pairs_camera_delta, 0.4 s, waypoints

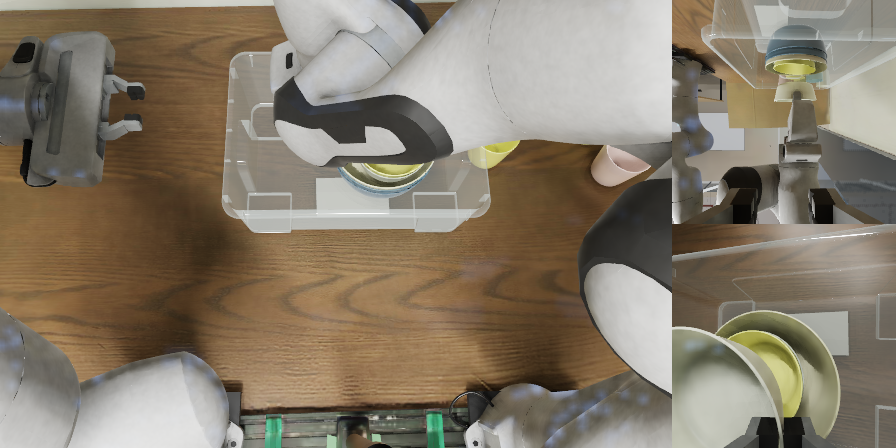R 32 -157 795, 22 31 92, -98 9 20, 3. L -251 -145 697, 100 -3 2, -3 -95 32, 29. Camera 891, 1 -32 -95

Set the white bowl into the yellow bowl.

R: position x=-1 y=+16 z=+51 rotation rx=+0.0 ry=+0.0 rz=+0.0 grip=-3 | L: position x=+0 y=+0 z=+0 rotation rx=+0.2 ry=-0.1 rz=+0.7 grip=+1
